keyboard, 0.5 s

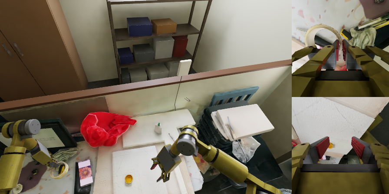R 67 812 222, -33 93 -17, 46 0 -89, 57. L -499 844 277, 9 100 -4, -69 9 71, 8. Base. Camera 982, 1 72 70, 100 -2 0

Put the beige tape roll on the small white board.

R> z2 L> d185 f29 w44 i2 e50 l5 x5
